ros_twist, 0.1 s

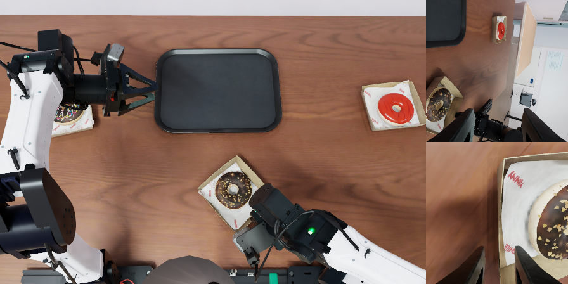R 143 -94 45, 29 27 -92, 70 60 39, 24. L 358 144 254, 17 -92 -35, 8 -34 94, 35. Camera 2 21 890, 36 -1 -93, 0 -100 1

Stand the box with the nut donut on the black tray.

right_twist: {linear: {x: 0.007, y: 0.006, z: -0.033}, angular: {x: -0.07, y: 0.07, z: 0.00}}
right_gripper: {position: 0.023}
left_twist: {linear: {x: -0.001, y: 0.082, z: -0.017}, angular: {x: 0.34, y: -0.53, z: -0.26}}
left_gripper: {position: 0.023}
